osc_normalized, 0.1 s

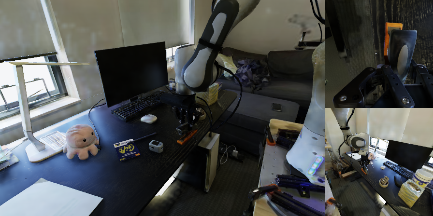R 444 19 87, -1 0 -100, 99 -12 -1, 32. Camera 162 615 506, 51 -74 -44, -84 -54 -5

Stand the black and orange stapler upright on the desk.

[0.000, 0.000, 0.000, -0.009, -0.002, 0.006, 1.00]
